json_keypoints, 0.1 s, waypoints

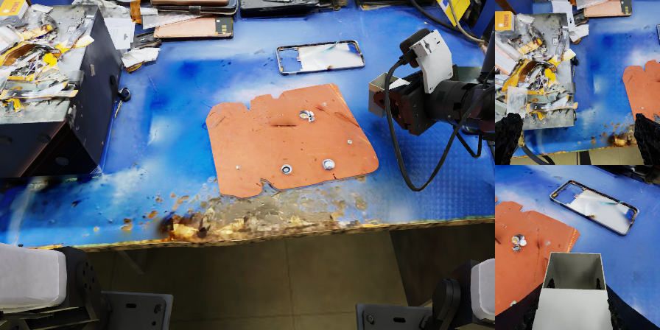R 358 -192 74, 64 54 -55, 65 -76 2, 37. L 275 273 318, 49 -1 -87, 0 -100 1, 94. Camera -82 -3 545, 53 6 -85, 6 -100 -3
{"right": {"points": [280.9, -256.2, 140.1, 339.1, -170.3, 73.3, 376.4, -213.6, 74.6]}, "left": {"points": [215.8, 274.5, 422.2, 275.4, 216.5, 318.7, 274.9, 330.5, 317.2]}}

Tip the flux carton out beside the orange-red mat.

{"right": {"points": [291.6, -266.1, 137.3, 360.2, -172.0, 97.6, 395.7, -213.8, 97.7]}, "left": {"points": [215.7, 274.5, 422.3, 275.3, 216.5, 318.7, 274.8, 330.4, 317.3]}}
